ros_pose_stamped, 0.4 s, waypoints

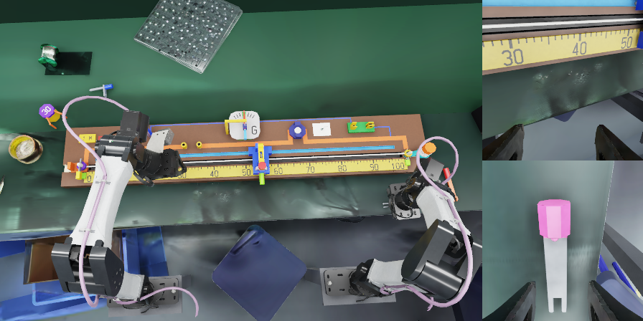R 215 -452 22, 0 -9 -100, -100 -5 0, 35. L 319 193 171, 1 -44 -90, -2 -90 44, 46. Camera 81 24 1084, 27 -1 -96, -5 -100 0
right_pose: {position: {x: 0.2147, y: -0.4516, z: 0.0219}, orientation: {x: 0.724, y: -0.688, z: 0.031, w: 0.032}}
right_gripper: {position: 0.0350}
left_pose: {position: {x: 0.3192, y: 0.1930, z: 0.1705}, orientation: {x: 0.974, y: -0.011, z: 0.009, w: 0.224}}
left_gripper: {position: 0.0461}

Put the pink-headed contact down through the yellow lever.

right_pose: {position: {x: 0.2174, y: -0.4566, z: 0.0165}, orientation: {x: 0.723, y: -0.688, z: 0.042, w: 0.038}}
right_gripper: {position: 0.0341}
left_pose: {position: {x: 0.3192, y: 0.1931, z: 0.1708}, orientation: {x: 0.974, y: -0.011, z: 0.009, w: 0.224}}
left_gripper: {position: 0.0462}
